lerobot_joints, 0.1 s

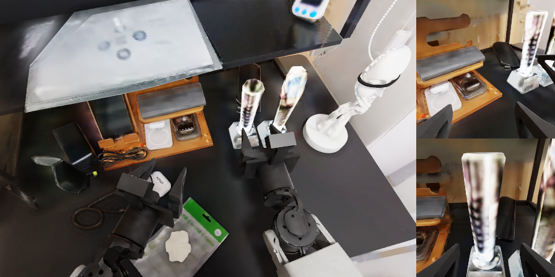R joints 16 -6 19 103 -1 1 -11, 534 -67 114, 99 15 -6, 15 -99 0, 59. L joints -28 20 -15 -115 10 0 -1, 444 118 123, 93 -35 -12, -35 -94 0, 62. Camera 241 43 562, 53 -1 -85, -1 -100 0
{"right_j1.pos": 15.9, "right_j2.pos": -5.8, "right_j3.pos": 19.3, "right_j4.pos": 102.8, "right_j5.pos": -0.6, "right_j6.pos": 0.7, "right_j7.pos": -11.0, "right_grip.pos": 65, "left_j1.pos": -27.6, "left_j2.pos": 19.6, "left_j3.pos": -14.8, "left_j4.pos": -115.2, "left_j5.pos": 10.0, "left_j6.pos": -0.2, "left_j7.pos": -1.0, "left_grip.pos": 69}

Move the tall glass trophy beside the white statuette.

{"right_j1.pos": 18.8, "right_j2.pos": -6.7, "right_j3.pos": 19.4, "right_j4.pos": 104.9, "right_j5.pos": -0.5, "right_j6.pos": 2.1, "right_j7.pos": -10.9, "right_grip.pos": 66, "left_j1.pos": -27.6, "left_j2.pos": 19.6, "left_j3.pos": -14.8, "left_j4.pos": -115.2, "left_j5.pos": 10.0, "left_j6.pos": -0.2, "left_j7.pos": -1.0, "left_grip.pos": 70}
